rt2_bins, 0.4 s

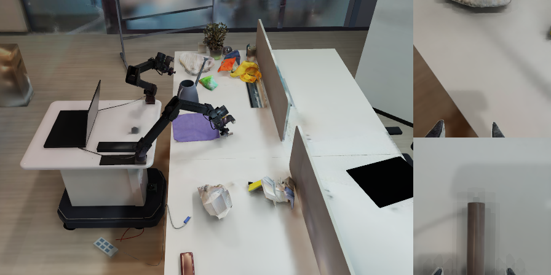R 515 -84 22, 42 17 -89, 40 -92 1, 39. L 142 521 125, 46 61 -65, 80 -60 1, 31. Camera 355 -2011 1601, 2 77 -64, 100 -2 0

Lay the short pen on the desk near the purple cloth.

0 95 113 165 128 127 128 141 128 128 128 128 128 128 162
